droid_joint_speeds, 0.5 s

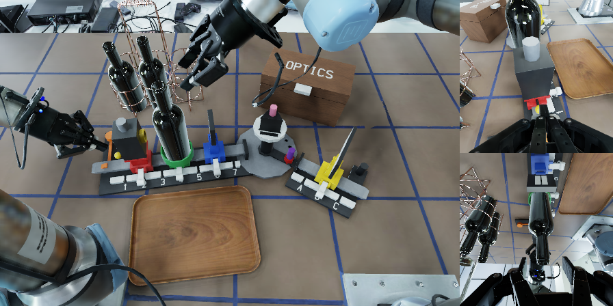R joints 108 -84 100 -115 -47 102, 427 99 323, -10 69 -72, -99 -16 -2, 60. L joints -51 -90 -128 -85 57 142, 388 329 127, -1 -70 -71, -100 3 -2, 1. Camera 4 6 702, 54 1 -84, 1 -100 -1

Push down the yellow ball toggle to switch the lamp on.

[0.00, 0.00, 0.00, -0.01, 0.00, 0.00, 0.32, 0.00, 0.00, 0.00, -0.01, 0.01, 0.00, 1.00]
